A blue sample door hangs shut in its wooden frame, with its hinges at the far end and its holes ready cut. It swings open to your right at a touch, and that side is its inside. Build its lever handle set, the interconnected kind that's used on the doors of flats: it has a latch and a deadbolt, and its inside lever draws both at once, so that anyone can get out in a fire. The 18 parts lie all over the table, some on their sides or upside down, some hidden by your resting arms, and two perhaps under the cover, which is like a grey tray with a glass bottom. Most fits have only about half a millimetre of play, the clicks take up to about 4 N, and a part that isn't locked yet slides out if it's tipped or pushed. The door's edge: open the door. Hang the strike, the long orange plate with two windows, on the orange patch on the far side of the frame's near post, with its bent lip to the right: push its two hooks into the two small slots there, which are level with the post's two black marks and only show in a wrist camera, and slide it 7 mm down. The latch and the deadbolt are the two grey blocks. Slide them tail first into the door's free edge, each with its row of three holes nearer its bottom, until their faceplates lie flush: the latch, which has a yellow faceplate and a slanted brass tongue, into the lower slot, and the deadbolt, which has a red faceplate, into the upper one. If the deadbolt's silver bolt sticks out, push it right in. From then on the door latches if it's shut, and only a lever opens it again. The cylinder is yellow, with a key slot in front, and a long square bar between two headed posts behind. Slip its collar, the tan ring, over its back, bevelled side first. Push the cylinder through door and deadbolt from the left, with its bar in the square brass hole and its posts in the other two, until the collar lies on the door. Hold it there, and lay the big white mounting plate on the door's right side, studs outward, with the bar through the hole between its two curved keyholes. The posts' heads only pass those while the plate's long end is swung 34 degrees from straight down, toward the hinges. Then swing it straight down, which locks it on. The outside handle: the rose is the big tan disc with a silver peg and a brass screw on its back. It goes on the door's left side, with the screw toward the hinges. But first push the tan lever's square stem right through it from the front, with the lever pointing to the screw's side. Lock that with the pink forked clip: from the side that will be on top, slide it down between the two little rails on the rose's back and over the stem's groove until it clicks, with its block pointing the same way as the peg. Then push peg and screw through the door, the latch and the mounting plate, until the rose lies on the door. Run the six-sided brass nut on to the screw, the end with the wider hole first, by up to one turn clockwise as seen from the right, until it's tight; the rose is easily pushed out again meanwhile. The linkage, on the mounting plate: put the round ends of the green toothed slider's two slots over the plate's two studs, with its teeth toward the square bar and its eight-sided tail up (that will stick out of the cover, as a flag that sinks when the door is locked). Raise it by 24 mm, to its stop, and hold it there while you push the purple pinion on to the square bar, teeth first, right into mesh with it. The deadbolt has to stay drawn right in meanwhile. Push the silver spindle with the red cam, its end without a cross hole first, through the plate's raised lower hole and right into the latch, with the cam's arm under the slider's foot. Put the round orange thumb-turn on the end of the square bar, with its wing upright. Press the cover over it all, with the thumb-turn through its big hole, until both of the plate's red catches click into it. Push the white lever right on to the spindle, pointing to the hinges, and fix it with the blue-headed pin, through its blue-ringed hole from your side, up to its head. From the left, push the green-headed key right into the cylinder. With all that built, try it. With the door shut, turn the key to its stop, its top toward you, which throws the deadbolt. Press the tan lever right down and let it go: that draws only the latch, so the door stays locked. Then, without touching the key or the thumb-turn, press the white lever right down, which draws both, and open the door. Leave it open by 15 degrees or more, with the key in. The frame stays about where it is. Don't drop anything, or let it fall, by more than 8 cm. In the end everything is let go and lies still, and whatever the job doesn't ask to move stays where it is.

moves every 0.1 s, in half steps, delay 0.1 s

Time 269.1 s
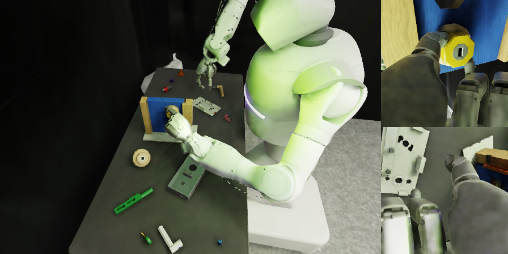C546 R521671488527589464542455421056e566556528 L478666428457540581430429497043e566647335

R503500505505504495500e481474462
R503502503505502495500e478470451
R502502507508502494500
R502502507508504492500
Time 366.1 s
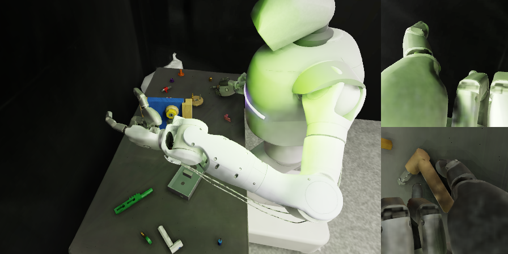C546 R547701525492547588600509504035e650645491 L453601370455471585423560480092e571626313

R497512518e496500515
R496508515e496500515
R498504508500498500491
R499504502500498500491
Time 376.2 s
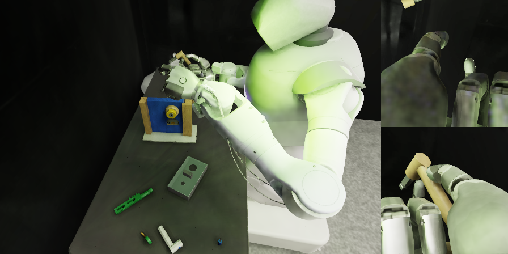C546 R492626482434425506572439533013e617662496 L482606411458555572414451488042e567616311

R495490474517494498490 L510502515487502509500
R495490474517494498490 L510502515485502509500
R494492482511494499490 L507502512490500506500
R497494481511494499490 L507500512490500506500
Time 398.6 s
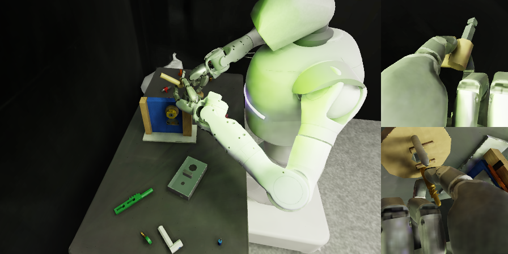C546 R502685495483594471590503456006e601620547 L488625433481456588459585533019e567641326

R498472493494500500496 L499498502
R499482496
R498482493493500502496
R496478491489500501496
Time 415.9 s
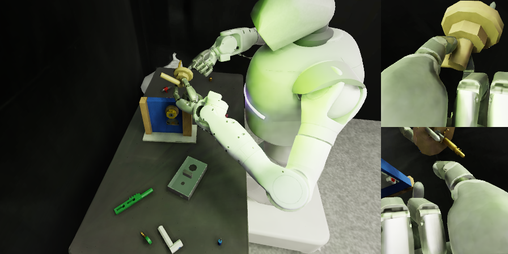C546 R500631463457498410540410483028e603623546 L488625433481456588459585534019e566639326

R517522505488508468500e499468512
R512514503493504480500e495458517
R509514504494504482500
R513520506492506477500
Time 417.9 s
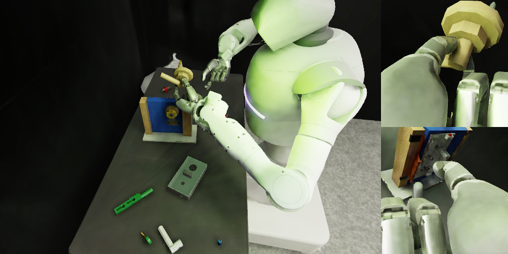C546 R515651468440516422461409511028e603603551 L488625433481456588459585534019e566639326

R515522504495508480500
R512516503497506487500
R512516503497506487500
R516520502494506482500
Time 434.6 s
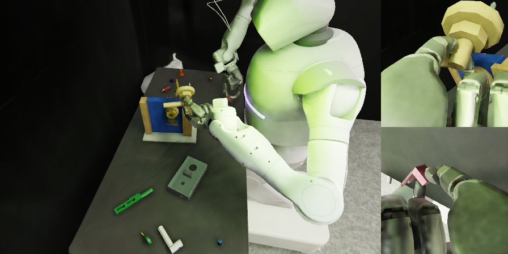C546 R549682481462570439421510561008e579577545 L493635416449467580502592540018e579634315

R497516481
R497518479
R497518479
R497518479
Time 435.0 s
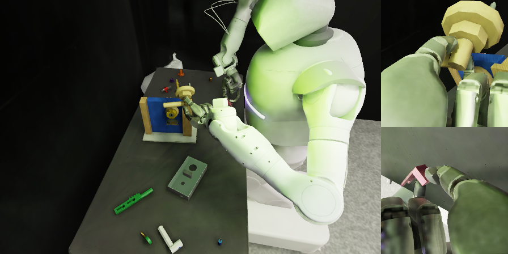C546 R548685477462570439421510561008e573579543 L493635416449467580502592540018e579634315

R499516481
R497504479
R496496476
R496494474
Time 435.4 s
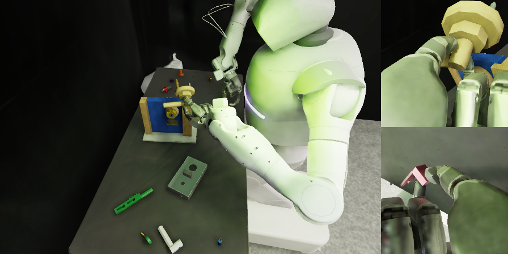C546 R548687472462570439421510561008e569580541 L493635416449467580502592540018e579634315

R497494481
R500486492
R501476498
R498470499
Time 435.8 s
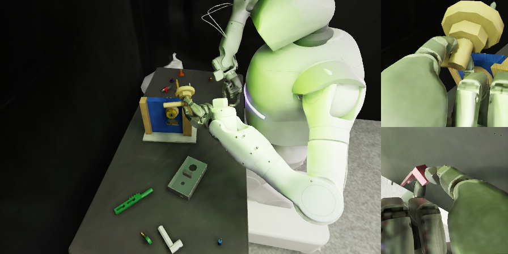C546 R547685469462570439421510560008e568579540 L493635416449467580502592540018e579634315

R498470499
R500472500
R500472500
R500472500
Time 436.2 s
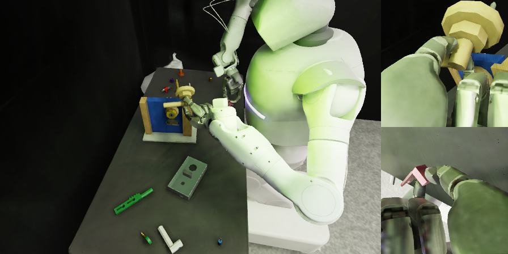C546 R547679469462570439421510560008e571574541 L493635416449467580502592540018e579634315

R498472499
R498472499e501466488
R500472500e500462484
R499470502
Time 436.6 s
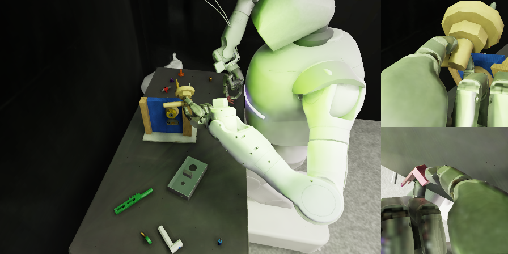C546 R547674469462570439421510561008e573570540 L493635416449467580502592540018e579634315

R500474500
R498476499
R500472500
R500470500e505466483
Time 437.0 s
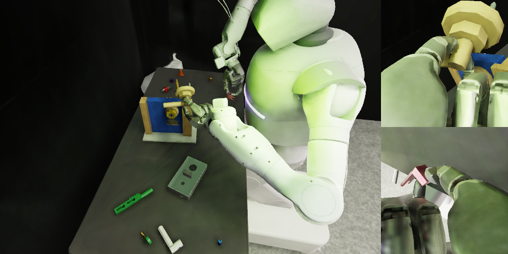C546 R547667469462570439421510561008e576564539 L493635416449467580502592540018e579634315

R500480500e497470481
R500494500
hold
hold
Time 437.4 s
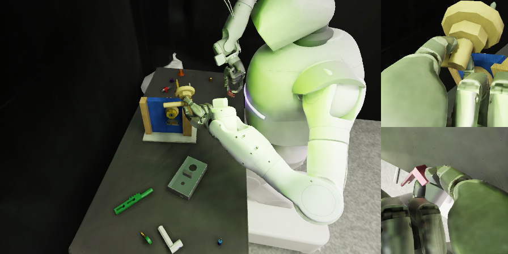C546 R547664469462570439421510561008e576560537 L493635416449467580502592540018e579634315

hold
L499496489
L497492479
L496492474
L498496483
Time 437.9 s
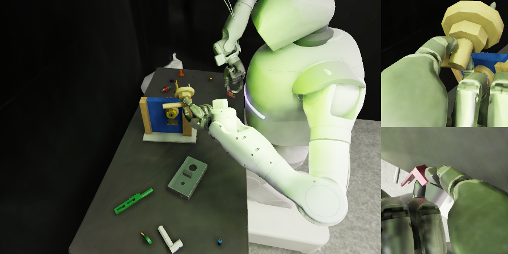C546 R547664469462570439421510561008e576560537 L492634413449467580502592540018e580632314

L498496483
L495492478
L495492474
L497492472
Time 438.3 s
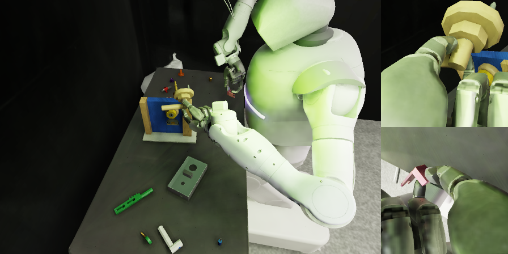C546 R547664469462570439421510561008e576560537 L492633408449467580502592540018e582629311

L496492474
L496492474
L496492474
L496492474
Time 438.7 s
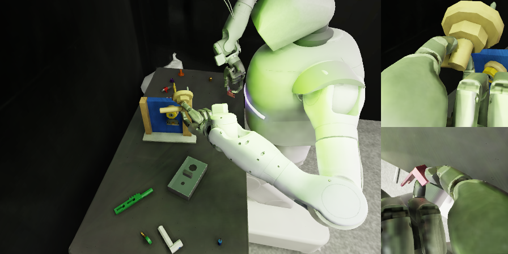C546 R547664469462570439421510561008e576560537 L491631403449467580502592540018e584624308

L496492474e505458483
L497492472e503456482
L495492472
L497496481
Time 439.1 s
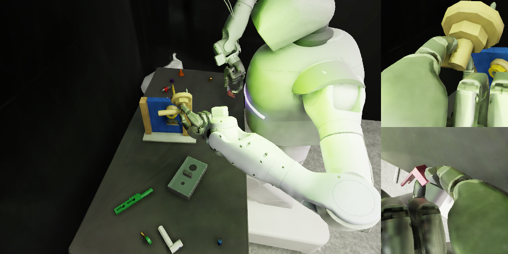C546 R547664469462570439421510561008e576560537 L490629397449467580502592540018e585616305

L496496482
L496494482
L498494483
L498494483e502466492
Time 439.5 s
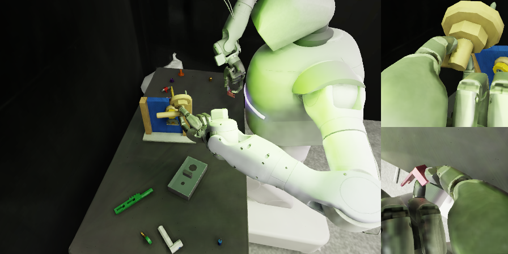C546 R547664469462570439421510561008e576560537 L490628393449467580502592540018e586612304

L498496485
L496494484
L497496487
L499498489
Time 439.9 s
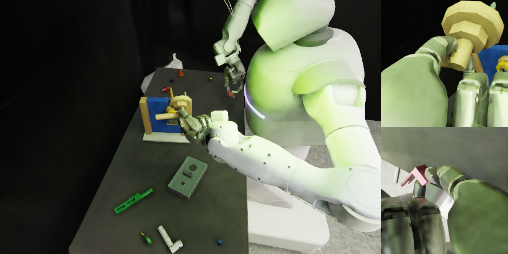C546 R547664469462570439421510561008e576560537 L489627391449467580502592540018e586607302

L499498489
L500498494
L499498496
L500498494
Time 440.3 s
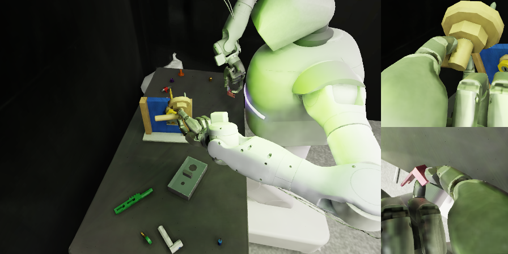C546 R547664469462570439421510561008e576560537 L489626389449467580502592540018e586604302

L498498491
L498498493
L500498494
L500498494
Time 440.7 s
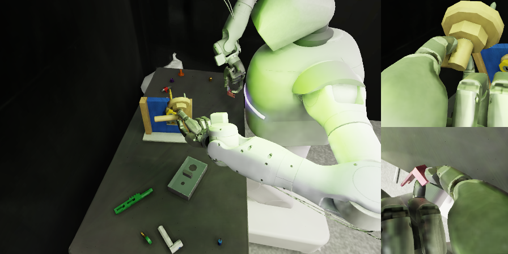C546 R547664469462570439421510561008e576560537 L489626387449467580502592540018e586602301

L498498493
L498496493
L500496494
L500498494
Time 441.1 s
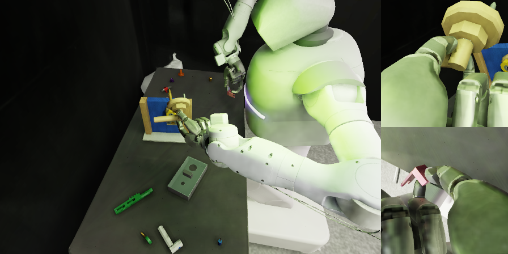C546 R547664469462570439421510561008e576560537 L488625386449467580502592540018e587600301

L498498491
L498498491
hold
hold
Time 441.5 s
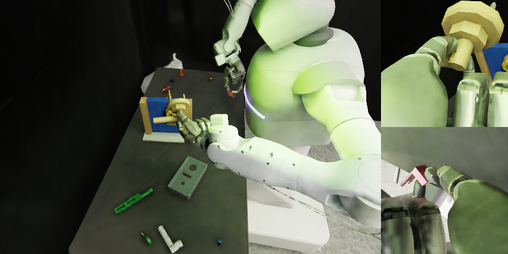C546 R547664469462570439421510561008e576560537 L488625384449467580502592540018e587597301

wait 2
R490492499503498505495
R480484499503496511495
R480484499503496511495
R482484499505498512495
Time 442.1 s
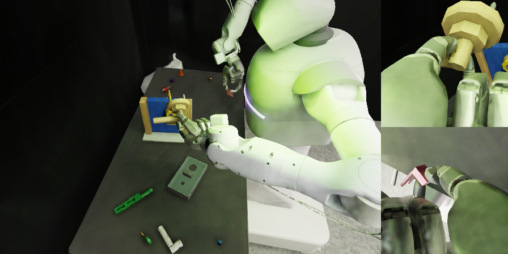C546 R545662469460569439420506559008e577558536 L488625384449467580502592540018e587597301

R480482499505498512495e502476484
R478482498505496514495e500476484
R478482498505496514495
R482484499503498511495
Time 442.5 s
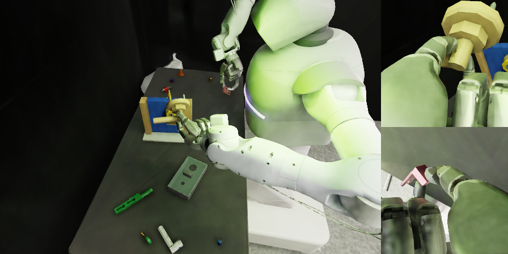C546 R540659469455567441418496558008e578554533 L488625384449467580502592540018e587597301

R482484499503498511495
R480482499505496512495
R478482498505496512495
R478482498505498514495
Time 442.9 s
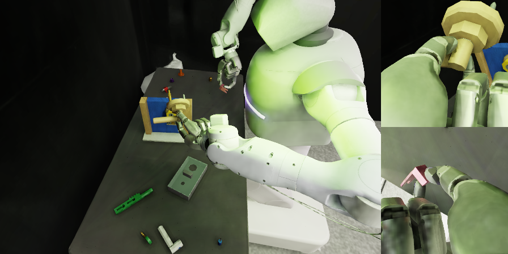C546 R536655468451565442418487555008e579552532 L488625384449467580502592540018e587597301

R478482498505498514495
R484486498504498509495
R484486498504498509495
R480484499505496512495
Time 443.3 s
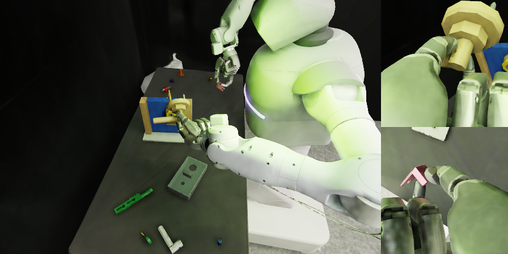C546 R532652468447562443418479553008e581551532 L488625384449467580502592540018e587597301

R477480500505496514495
R480478499503498513495
R480480497501498513495
R486488498502498509495
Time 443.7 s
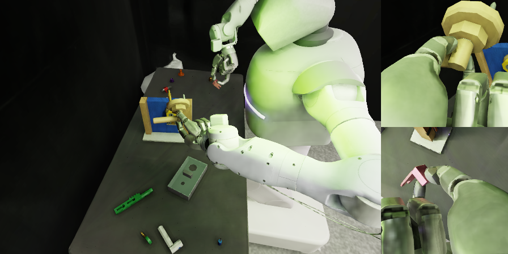C546 R528648468442559444419469550008e587562542 L488625384449467580502592540018e587597301

R484486498504498509495
R480482499505496512495
R478482498505496514495
R477482500505498514495
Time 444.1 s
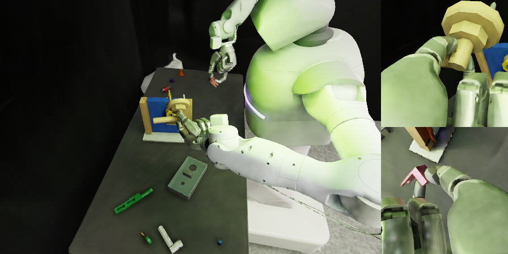C546 R525645467440557444420463548008e588563542 L488625384449467580502592540018e587597301

R478482498505498514495
R486488498502498509495
R485488500504496509495
R481484501505496512495
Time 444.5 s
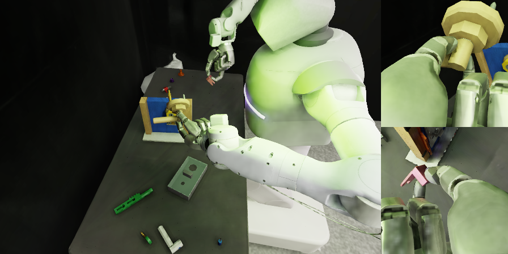C546 R520642467436552444424454545008e588563543 L488625384449467580502592540018e587597301

R477482500505496514495
R477482500507496514495
R479482501505498514495
R479482503505498514495
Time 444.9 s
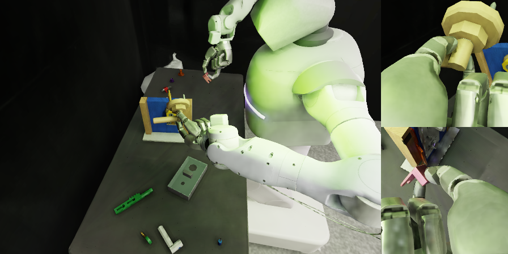C546 R516638467432548444427445541008e588563542 L488625384449467580502592540018e587597301

R479482503507496514495
R476482504506496516495
R476482504506496516495e502518509
R483486502505496512495e499522510
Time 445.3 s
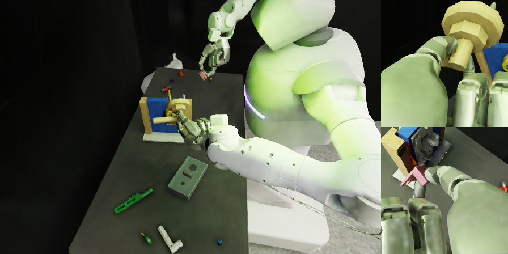C546 R512635467429544444432437537008e588563542 L488625384449467580502592540018e587597301

R482488504505496512495
R478484505507496514495
R478482505506496516495
R478484505506496516495e501530513
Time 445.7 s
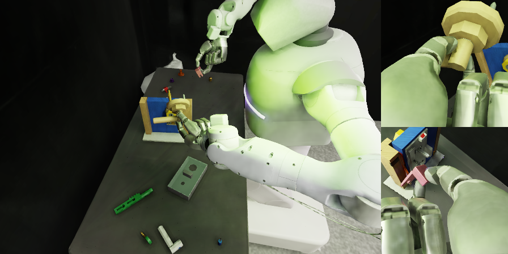C546 R507631468426538444439427531008e588566544 L488625384449467580502592540018e587597301

R484488504503498511495e500534515
R486490507503498511495
R481486508507496514495
R480484507506496516495
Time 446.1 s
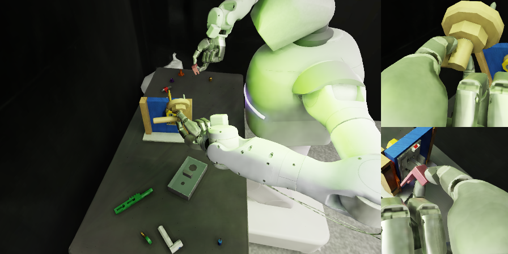C546 R503628469424533443446421527008e588571546 L488625384449467580502592540018e587597301

R478484506506496516495e498524508
R477484508508496517495e497528510
R479486511508496517495
R479486509508496517495
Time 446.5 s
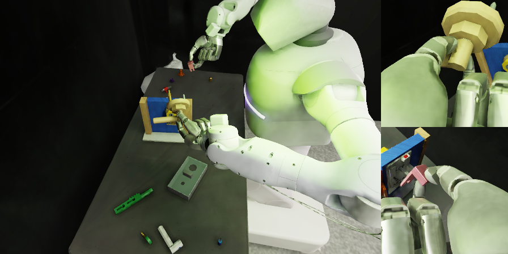C546 R498625471423526442455413521008e588574547 L488625384449467580502592540018e587597301

R481486509506496516495
R481486509506496516495
R480486511508496519495
R480486513508496519495e503518505
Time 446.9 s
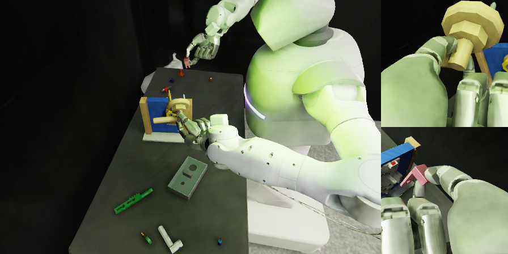C546 R494621473421519441466407515008e588575547 L488625384449467580502592540018e587597301

R483488510507496514495
R482488512507496514495
R480486513508496517495
R479488515508496519495
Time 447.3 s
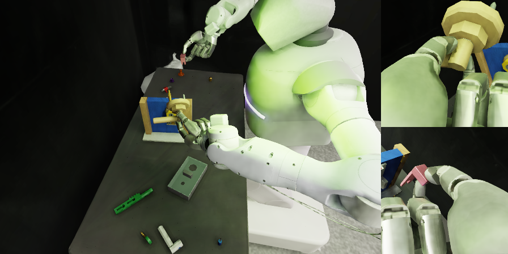C546 R490619475422513439477403508008e589577548 L488625384449467580502592540018e587597301

R485490510506496516495
R484490512507498514495
R481488516508496517495
R481486516509496519495e505520505
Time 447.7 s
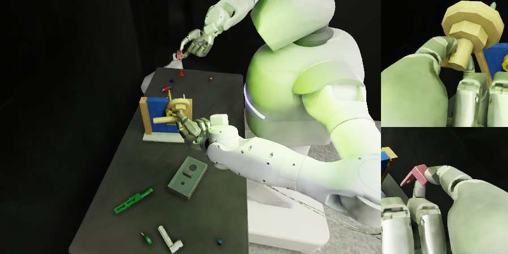C546 R486616478422507438490401502008e589578549 L488625384449467580502592540018e587597301

R484490512507498514495e503520505
R486494515507498514495
R483490516509496519495
R481490518509494519495
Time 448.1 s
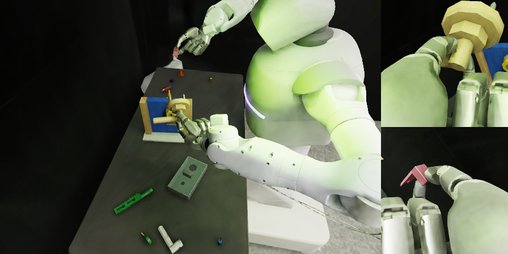C546 R483614481423501436503400496008e590581549 L488625384449467580502592540018e587597301

R486492515507496512495
R486492515507498514495
R483488516508496519495
R482490520508496519495
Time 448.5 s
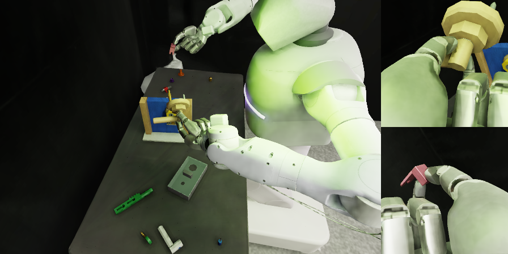C546 R479611484426495433515402490008e590582550 L488625384449467580502592540018e587597301

R488494515507496512495
R486494515507496514495
R483490516508496519495e499514502
R483490518509496519495e499514502
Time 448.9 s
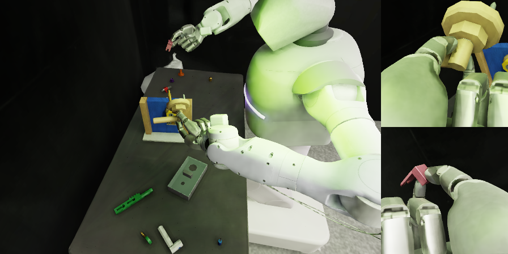C546 R476610487428491431525404487008e591583550 L488625384449467580502592540018e587597301

R488494515507498512495
R486492515507498514495
R483490516509496519495
R483490518509496519495
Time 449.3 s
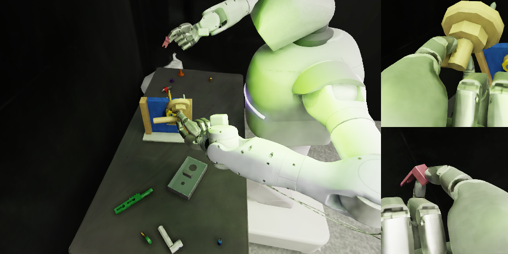C546 R473607490432486428539410481008e590584550 L488625384449467580502592540018e587597301

R486492515507496514495
R486494513507496512495
R486494513507498512495
R489494511507498512495
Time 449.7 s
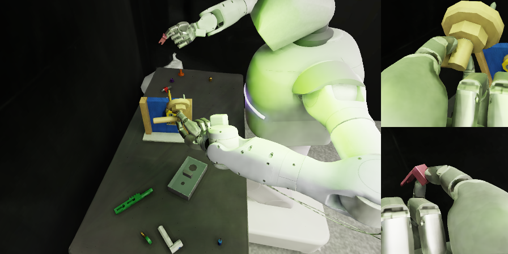C546 R469605494436482425549416477008e589584550 L488625384449467580502592540018e587597301

R489494511505496512495
R489494511505498512495
R494496507504500507495
R495496505502498507495
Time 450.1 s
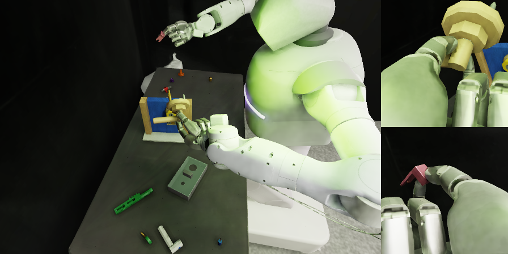C546 R467604496439480424556421475008e587583549 L488625384449467580502592540018e587597301

R492496508504498507495
R492498508504498507495
R494496507504498507495
R494498507502498507495
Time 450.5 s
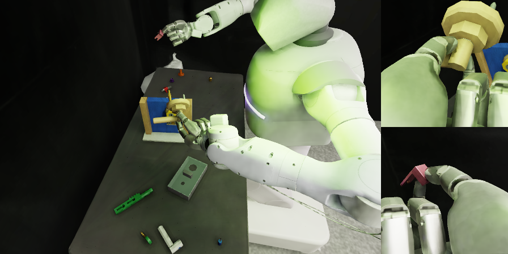C546 R466603497441479422560425474008e586583549 L488625384449467580502592540018e587597301

R495498505502498507495
R495498505503498505495
R495496505503500505495
R497496505503500505495
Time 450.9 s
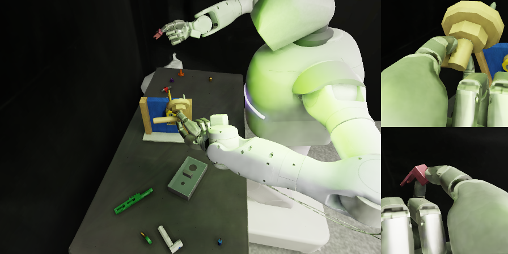C546 R465602498443478421564428474008e585583548 L488625384449467580502592540018e587597301

R497498505503498505495
R495498505503498505495
R495498505503500505495
R495498505503500505495
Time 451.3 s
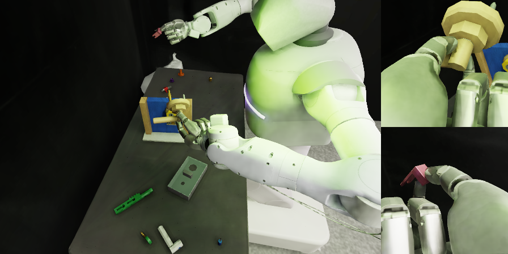C546 R464602499444477420567431473008e584582548 L488625384449467580502592540018e587597301

R495498505503498505495
R495498505503498505495
R497498503503500505495
hold
